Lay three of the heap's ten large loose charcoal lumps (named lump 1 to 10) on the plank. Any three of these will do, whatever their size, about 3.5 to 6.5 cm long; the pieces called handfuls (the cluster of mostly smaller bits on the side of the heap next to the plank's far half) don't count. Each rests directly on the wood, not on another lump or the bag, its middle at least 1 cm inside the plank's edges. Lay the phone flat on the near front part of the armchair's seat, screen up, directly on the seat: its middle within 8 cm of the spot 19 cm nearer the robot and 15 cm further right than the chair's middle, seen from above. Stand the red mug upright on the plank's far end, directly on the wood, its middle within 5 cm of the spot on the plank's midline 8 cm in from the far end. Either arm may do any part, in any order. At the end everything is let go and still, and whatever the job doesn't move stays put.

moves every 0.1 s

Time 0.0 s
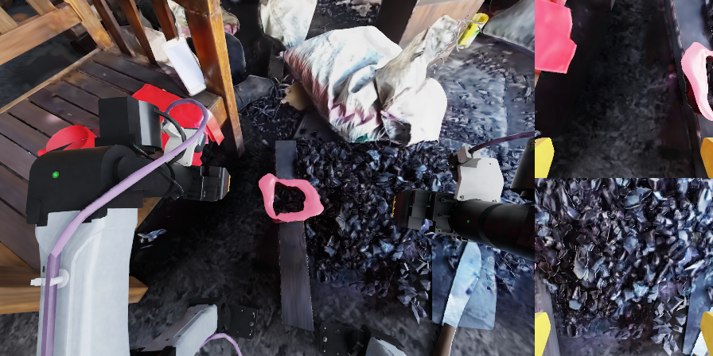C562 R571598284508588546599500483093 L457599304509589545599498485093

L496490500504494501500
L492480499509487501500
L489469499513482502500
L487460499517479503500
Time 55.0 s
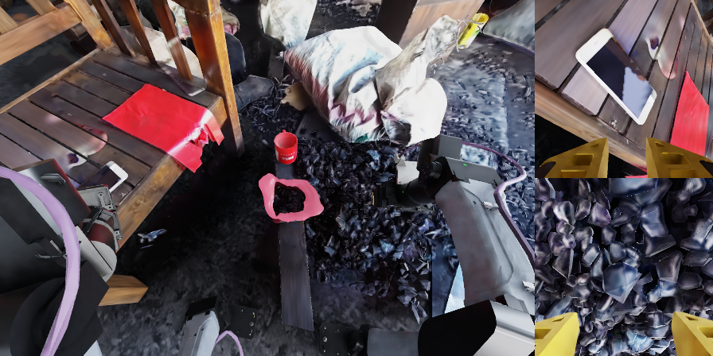C562 R578642305504598522599499487056 L421576281434553553502431572020

R499504503
R499502502
hold
hold
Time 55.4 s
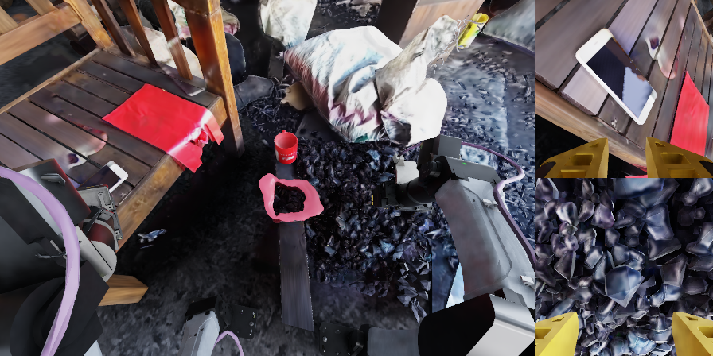C562 R578642305502598522599500488056 L421576281434553553502431572020

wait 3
R500511503
R500520505499500499500
R500521505
R499524504
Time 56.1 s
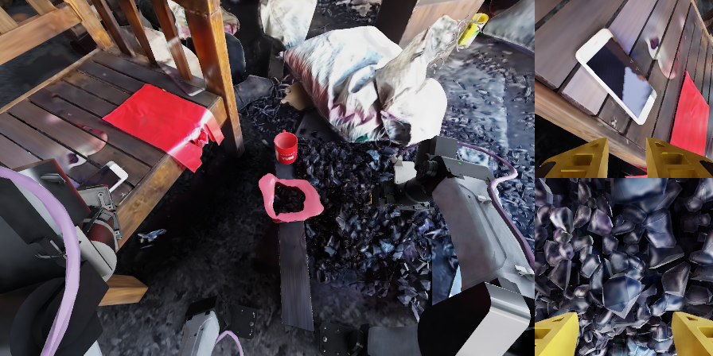C562 R578646307502598521599501488056 L421576281434553553502431572020

R499524502
R499523502499500499500
R500521502
R500518501
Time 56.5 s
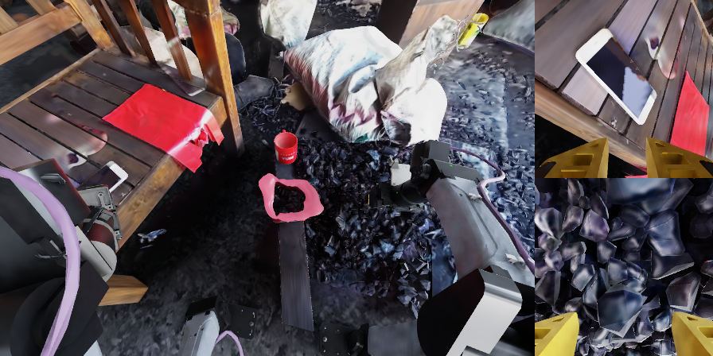C562 R578650307501598520599501488056 L421576281434553553502431572020

R499517500
R499517499
R499518498
R499518498
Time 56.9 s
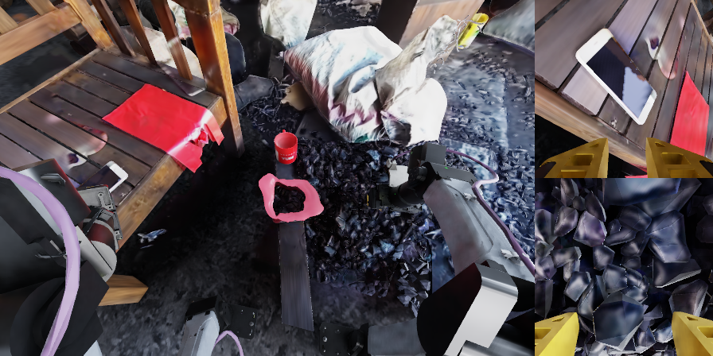C562 R578653308502598521599501488056 L421576281434553553502431572020

R499515498
R499512498
R499510498
R498509497
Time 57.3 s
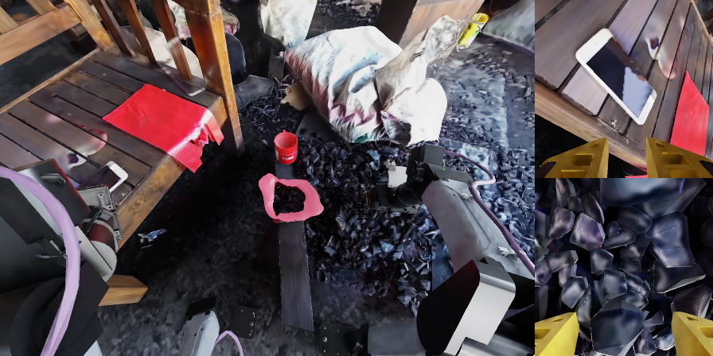C562 R579654308502598521599501488056 L421576281434553553502431572020

R498509497
R498510496
R498507497
R499504499
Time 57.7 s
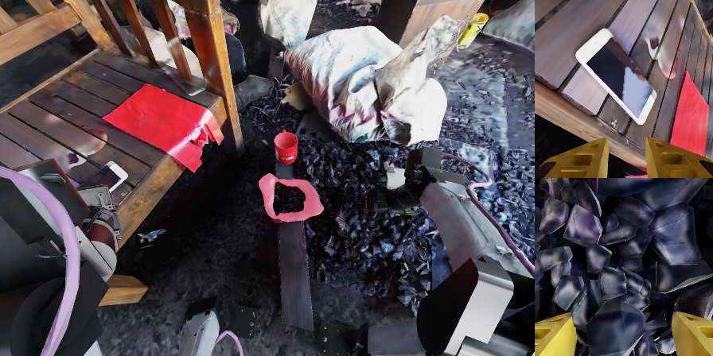C562 R579656307502598521599500488056 L421576281434553553502431572020

R499502500
R498502499
R497502498
R498502498
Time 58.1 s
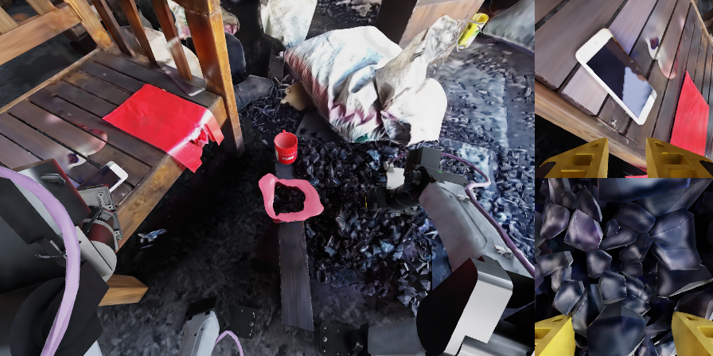C562 R579656308503598521599500488056 L421576281434553553502431572020

R498501497
R498501497
R498501497
R498501497
R498501498
R498501498
R498500498
R499500499
hold
R500499500
R501497500
R501497500
R501498500
R501498500
R501497500
R501498500
R501498500
R501498500
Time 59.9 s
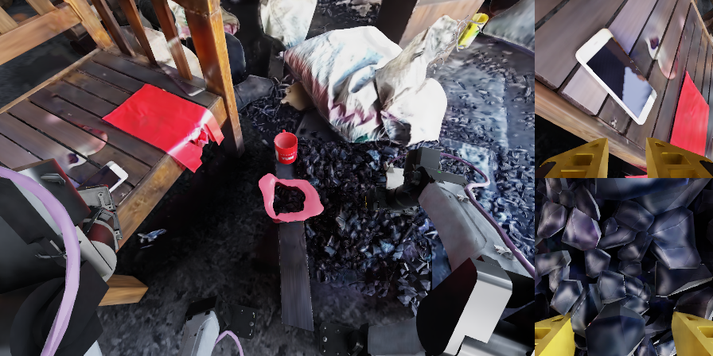C562 R579656308503598521599499488056 L421576281434553553502431572020

R500498500
R501498501
R501498502
R501498503
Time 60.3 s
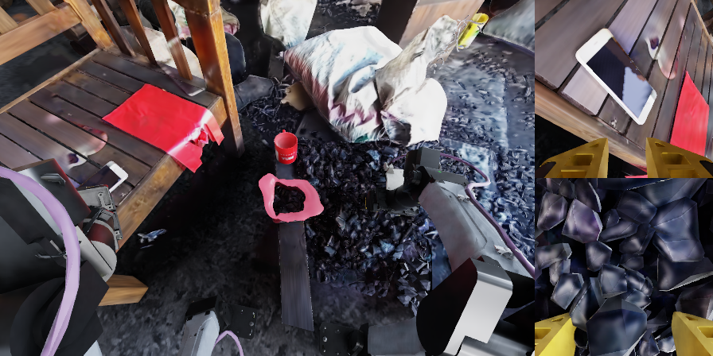C562 R578656307503598519599500488056 L421576281434553553502431572020

R502498504
R502498504
R502498504
R502498503
R502498503
R501498503
R501498503
R501498502
R501499502
R501499501
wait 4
R501499501500500499495
R501499501500500499495
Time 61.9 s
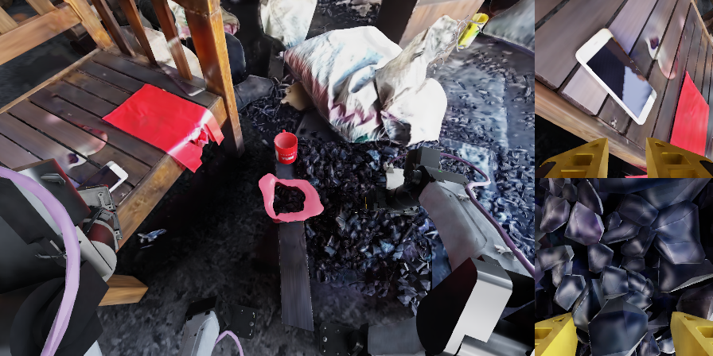C562 R578656307502598520599500488053 L421576281434553553502431572020

R501499501500500499490
R501500500500500500490
R501500499500500500490
R501500499500500500490
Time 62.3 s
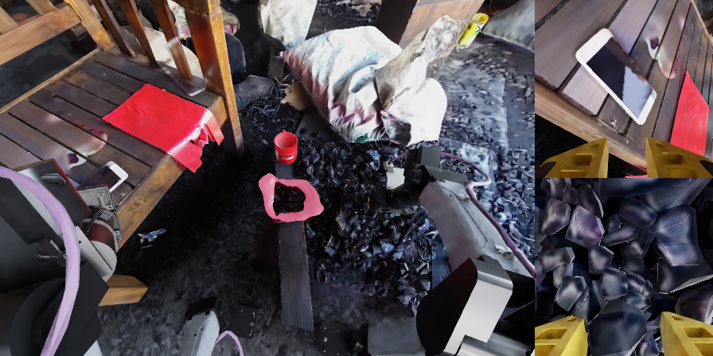C562 R578656308502598520599500488039 L421576281434553553502431572020

R500500500500500500490
R499500500500500500490
R500500500500500500490
R500500500500500500490
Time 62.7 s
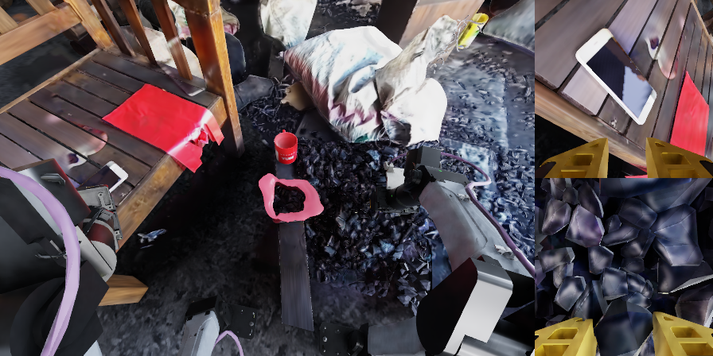C562 R578656308502598520599500488030 L421576281434553553502431572020

R500500500500501500490
R500500500500500500495
R500500500500500500495
R500500500500501500495
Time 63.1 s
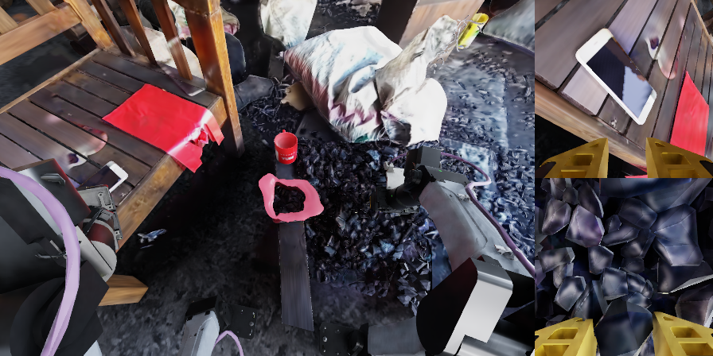C562 R578656308502598520599500488030 L421576281434553553502431572020

R500500500500500500505
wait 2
R500493500
R500486500
R500477499
R499471497
R495469493
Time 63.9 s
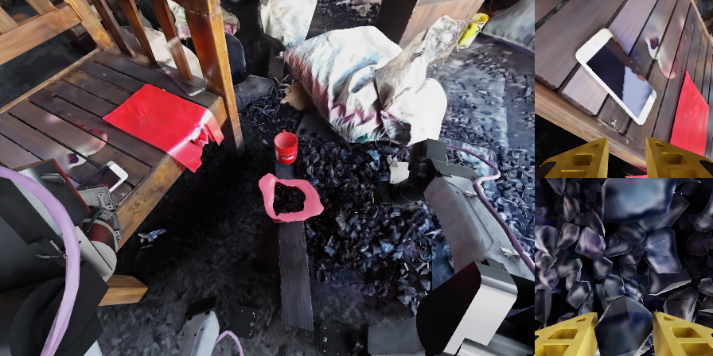C562 R579650310503597522599500488030 L421576281434553553502431572020

R492467489498499500500
R480468481498495500500
R469469476499491500500
R471475478499492500500
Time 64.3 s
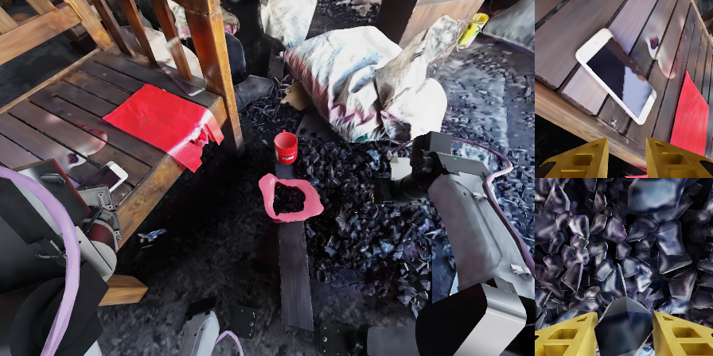C562 R574642308502597523600499493030 L421576281434553553502431572020

R468483475498490500500
R466493470496489501500
R460497466496487501500
R457498464497486500500
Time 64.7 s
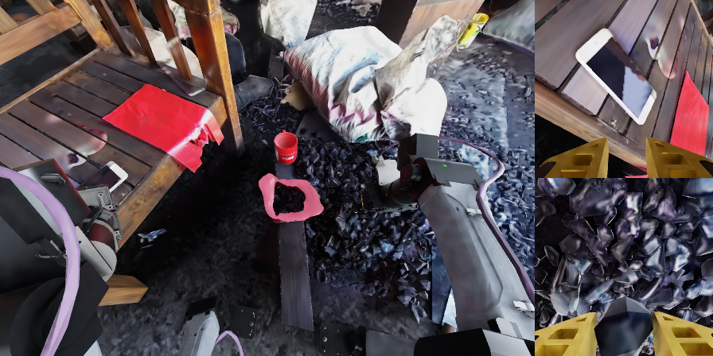C562 R564638303500597523600499504030 L421576281434553553502431572020

R457498465498486500500
R459500467498486500500
R460504468497487500500
R461506468497487500500
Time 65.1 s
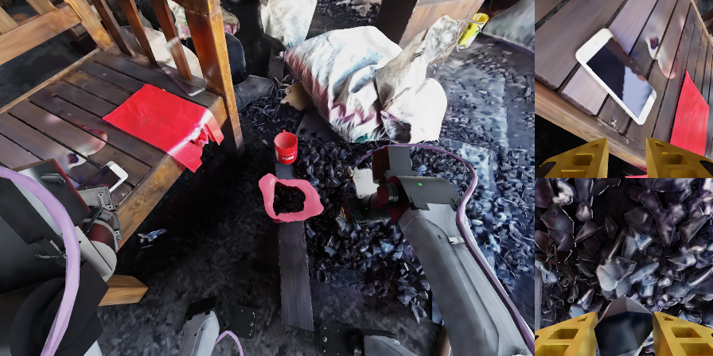C562 R550638295496597522598499520030 L421576281434553553502431572020

R462507467497487500500
R463506467498488500500
R463506468498488500500
R464506468498489500500
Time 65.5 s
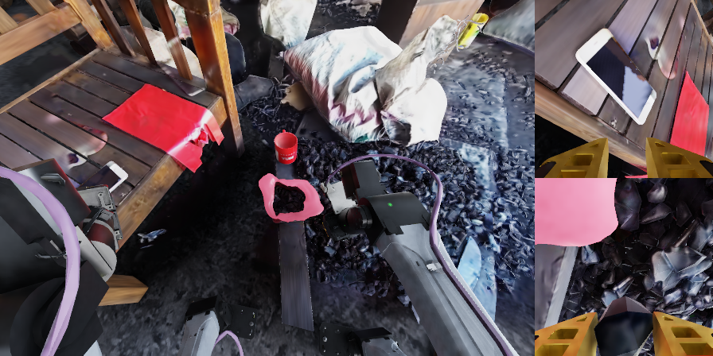C562 R536639288492598521593499537030 L421576281434553553502431572020

R464507469498490500500
R465508468498491499500
R466508469498492499500
R469514471499493499500
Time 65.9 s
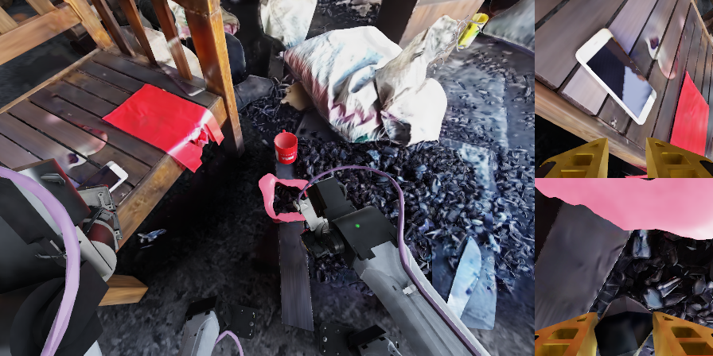C562 R522641279489598517585501552030 L421576281434553553502431572020

R472519474499494499500
R475522477500495499500
R478523484502497500500
R483524490503499500500
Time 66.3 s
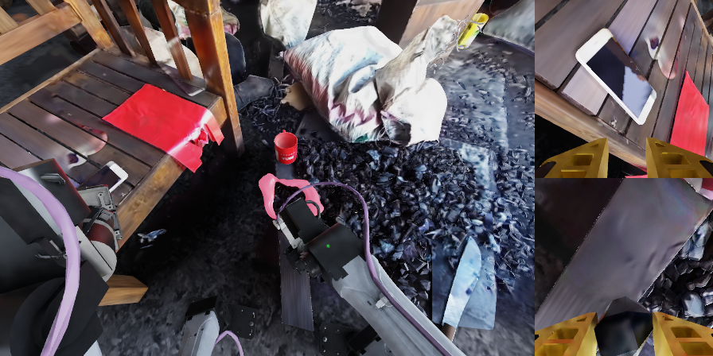C562 R513647271488598513580502561030 L421576281434553553502431572020

R487523494503501500500
R490520496503501500500
R494515499503502500500
R498516500502503499500
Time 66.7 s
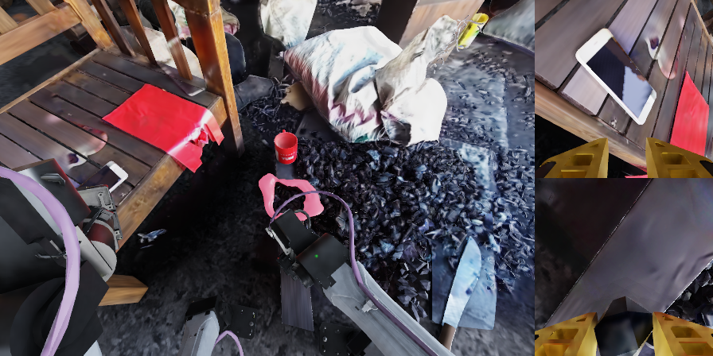C562 R509651270486598515578502562030 L421576281434553553502431572020

R501517500501503499500
R502519499
R503518498
R502517499
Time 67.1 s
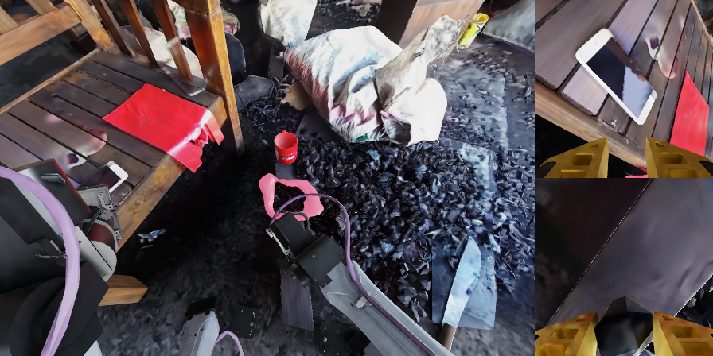C562 R509655270486598515579502562030 L421576281434553553502431572020

R502516499
R502516499
R502514498
R503511498
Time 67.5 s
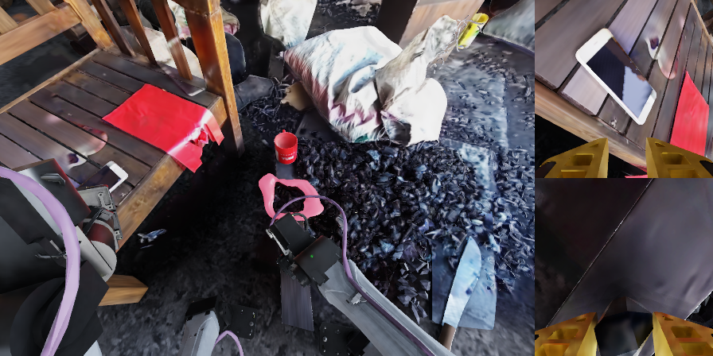C562 R508657270486598515579502562030 L421576281434553553502431572020

R503509498
R503508497
R504508496
R504508496
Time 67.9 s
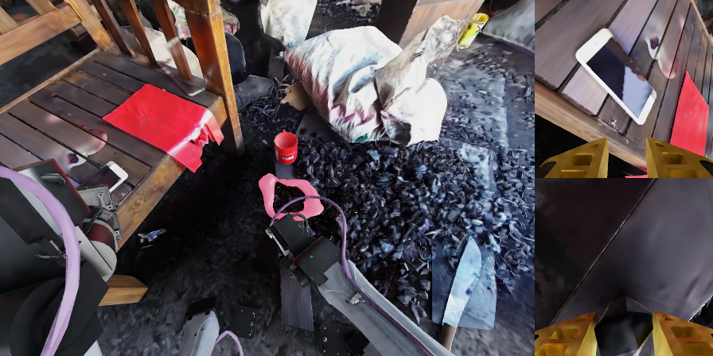C562 R508658270486598515579501561030 L421576281434553553502431572020

R504506497
R502503499
R502502500
R502502500
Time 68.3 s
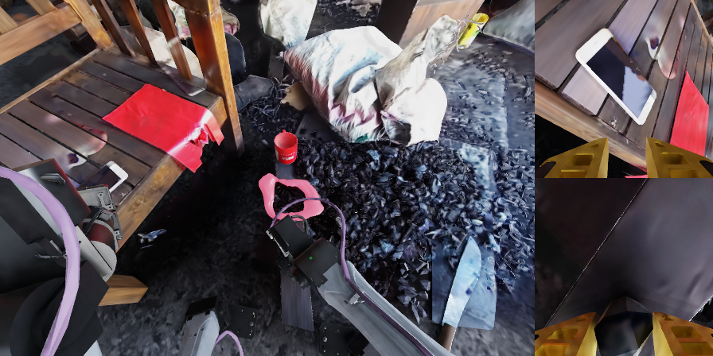C562 R509658270487598515580501560030 L421576281434553553502431572020

R502502500500500499514
R502502500501500499513
R501502500500500499508
R500499500
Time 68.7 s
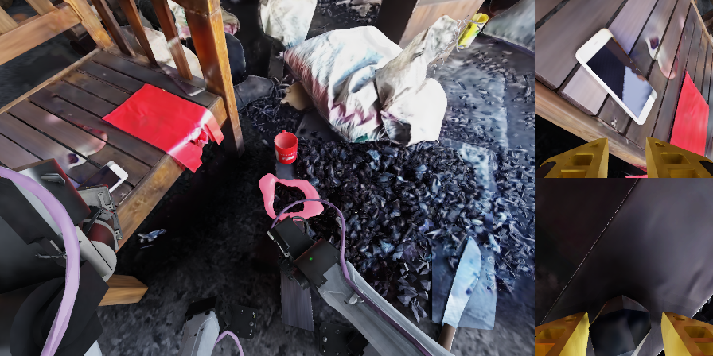C562 R509659269488598516580500560042 L421576281434553553502431572020

R499498501
R499498501
R500487501
R501475501500501501500
R511469503500507501500
R522467504501513501500
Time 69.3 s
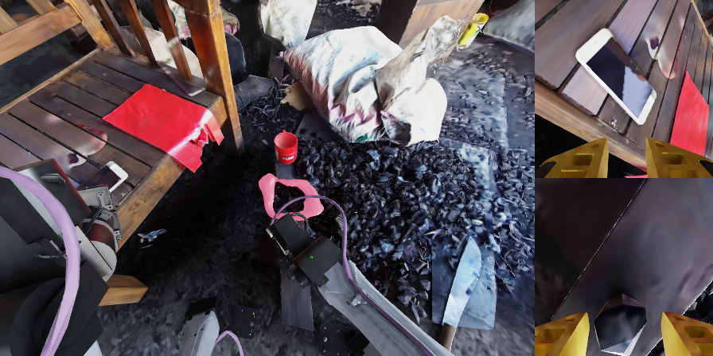C562 R509655271488598517581500558042 L421576281434553553502431572020

R535472503500520500500
R542476503499524499500
R544478503499526499500
R544478503499526500500
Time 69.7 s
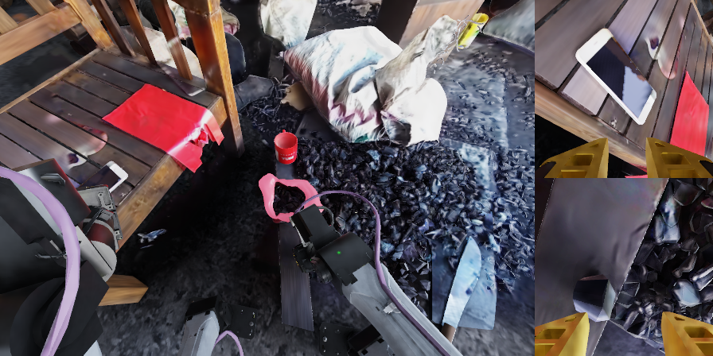C562 R522651273492598519593500537042 L421576281434553553502431572020

R544478503500526500500
R544478504501526500500
R544480504501526500500
R545482503500526500500
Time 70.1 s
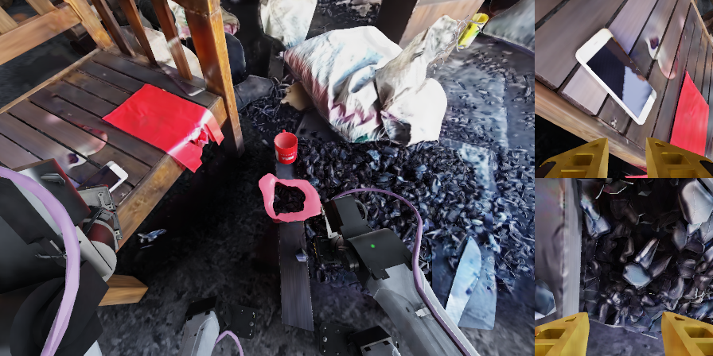C562 R536647276498598520600500509042 L421576281434553553502431572020

R545484504500525500500
R545486504501525500500
R545489504501524500500
R545492504500524500500
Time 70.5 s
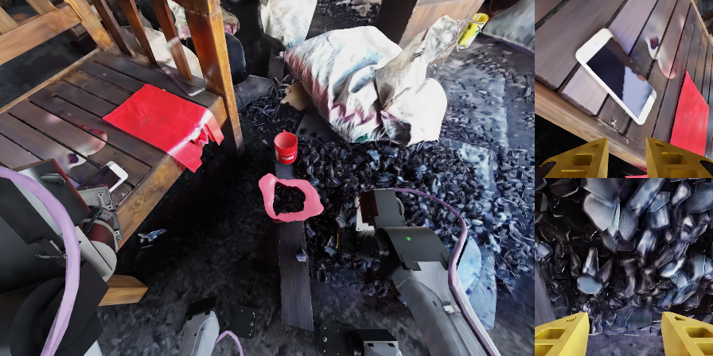C562 R551645278504598521598500481042 L421576281434553553502431572020

R531493503500517500500
R530495504500517500500
R534495505500518500500
R529494505501515500500
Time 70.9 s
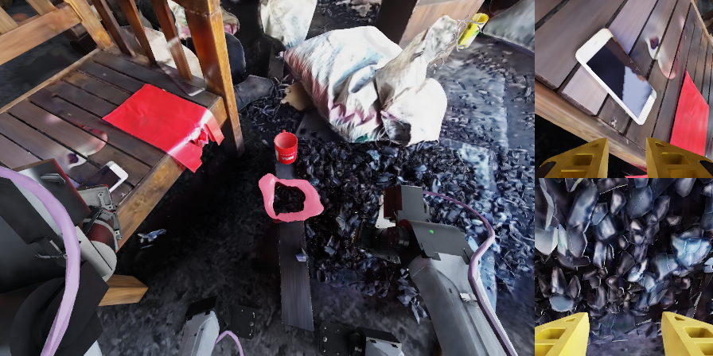C562 R561646278507598517593500462042 L421576281434553553502431572020

R533494507501517500500
R536494509502519499500
R530493510503516499500
R534494511503518499500
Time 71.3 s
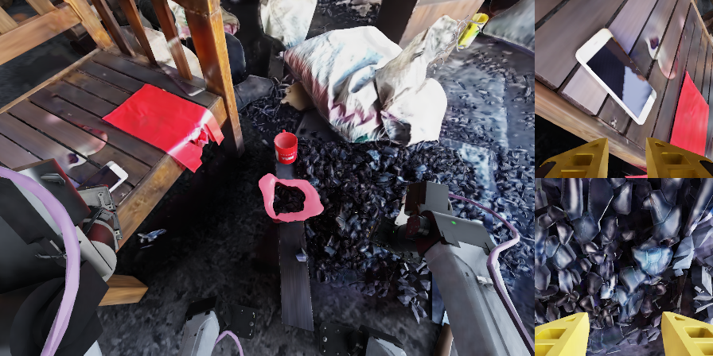C562 R571647279510598514584499446042 L421576281434553553502431572020

R537494511503519499500
R532493511503516499500
R536494511503518498500
R538494511503520498500
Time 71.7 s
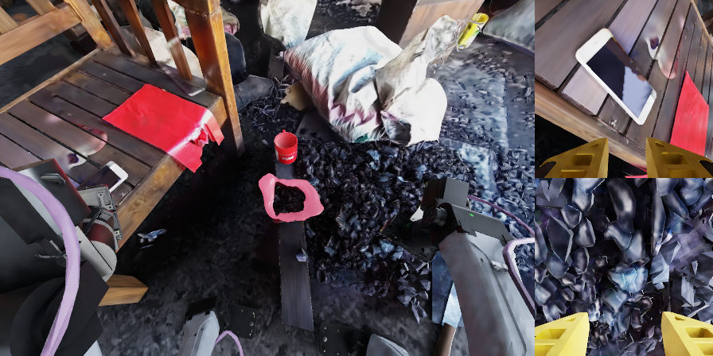C562 R580647281512598512574499433042 L421576281434553553502431572020

R533493511503516498500
R538494509503519498500
R540494509503520498500
R534494508503517498500
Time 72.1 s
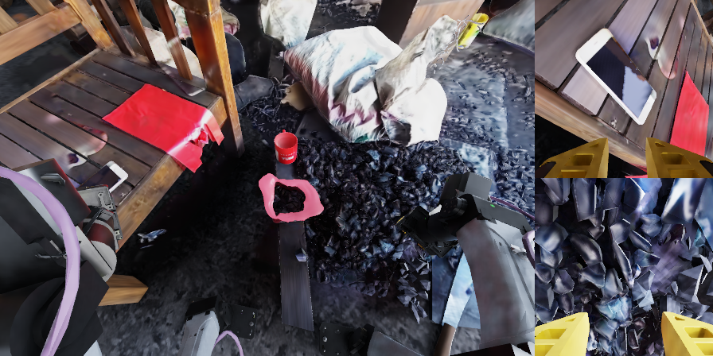C562 R591648283515598510560499420042 L421576281434553553502431572020

R535495508502517498500
R531495507502517498500
R533495508502517499500
R525495503501513499500
